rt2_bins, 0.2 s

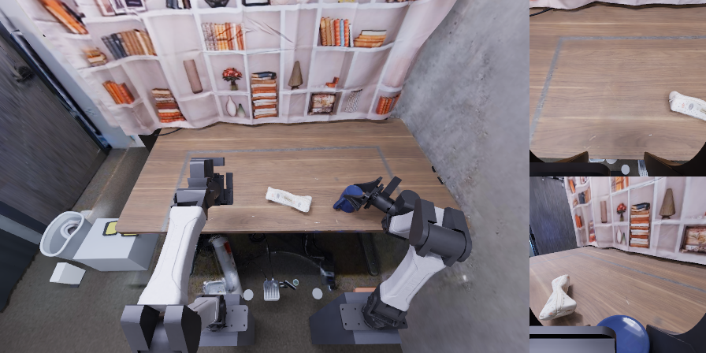R 420 -267 95, 72 70 -1, 70 -72 -4, 73. L 330 247 205, 69 1 -72, 0 -100 -1, 73. Camera -68 77 822, 62 1 -78, -1 -100 -2

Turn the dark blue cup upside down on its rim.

0 128 128 130 128 128 128 0 128 128 128 128 128 128 3
